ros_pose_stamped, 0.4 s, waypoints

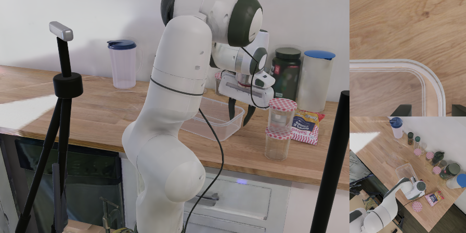R 568 -123 48, 1 10 -100, -39 -92 -9, 50. Camera -612 -202 620, 87 24 -43, 27 -96 0
pose: {position: {x: 0.5681, y: -0.1229, z: 0.0485}, orientation: {x: -0.979, y: 0.199, z: 0.003, w: 0.049}}
gripper: {position: 0.0504}

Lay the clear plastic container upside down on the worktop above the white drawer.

pose: {position: {x: 0.5671, y: -0.1210, z: 0.0346}, orientation: {x: -0.979, y: 0.201, z: -0.010, w: 0.045}}
gripper: {position: 0.0493}
